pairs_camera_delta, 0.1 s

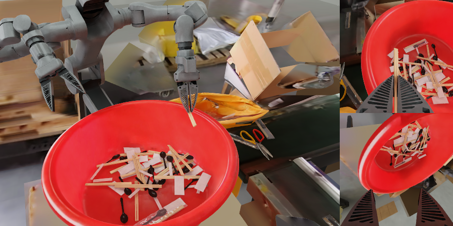R -377 -47 1049, 52 85 -14, 86 -51 5, 119. L 80 -16 1161, 8 99 12, -99 9 -13, 8. Camera 927, 0 -83 -56

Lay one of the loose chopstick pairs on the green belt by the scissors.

L: position x=+69 y=-15 z=-5 rotation rx=-1.2 ry=-4.8 rz=-3.6 grip=-5
